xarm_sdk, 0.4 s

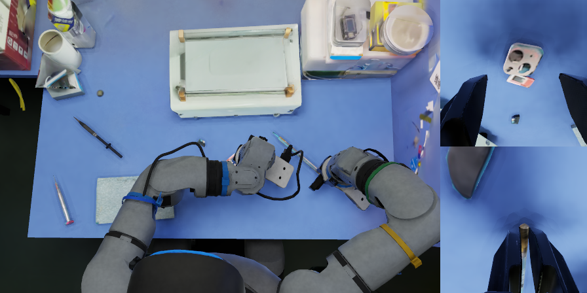R 209 -243 14, -1 0 -100, -77 64 1, 7. L 231 -60 42, 3 9 -99, -91 41 1, 61. Camera 126 -28 852, 17 3 -98, 3 -100 -2
right.set_servo_cartesian([209.1, -242.8, 14.4, 179.5, -0.5, -129.7])
right.set_gripper_position(74)
left.set_servo_cartesian([231.1, -60.1, 42.3, 179.5, 5.7, -114.5])
left.set_gripper_position(630)

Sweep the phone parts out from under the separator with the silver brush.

right.set_servo_cartesian([210.2, -244.0, 14.0, 179.7, -0.6, -130.0])
right.set_gripper_position(0)
left.set_servo_cartesian([232.4, -62.5, 44.9, 180.1, 5.7, -115.1])
left.set_gripper_position(623)
